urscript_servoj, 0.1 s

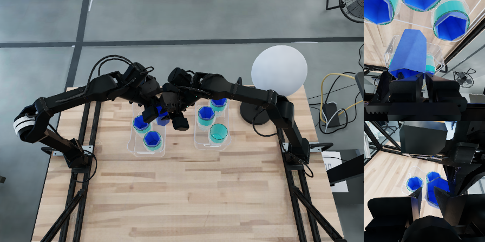R joints -18 126 122 -46 -21 -26, 119 91 227, -15 69 -70, 97 25 4, 24. L joints 32 85 72 -37 14 12, 174 104 222, 12 -65 -75, 97 23 -4, 3. Camera -285 20 1018, 43 0 -90, -1 -100 -1
servoj([-0.3179, 2.1931, 2.1233, -0.8065, -0.3616, -0.4455]) # right
rq_move(179) # right
servoj([0.5593, 1.4907, 1.2546, -0.6484, 0.2429, 0.2148]) # left
rq_move(245) # left

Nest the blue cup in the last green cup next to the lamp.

servoj([-0.3173, 2.2081, 2.1383, -0.8057, -0.3653, -0.4476]) # right
rq_move(255) # right
rq_move(255) # left
